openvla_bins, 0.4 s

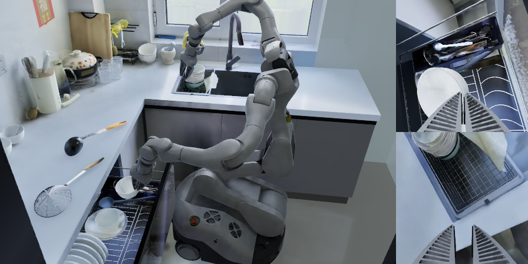R -83 -334 2210, -25 62 74, 71 64 -30, 29. L -288 263 1751, -30 60 74, 86 51 -6, 3. Base. Camera 1109, 0 -83 -56

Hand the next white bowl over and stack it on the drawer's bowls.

143 89 179 114 176 193 110 93 168 99 113 92 115 0 128 128 128
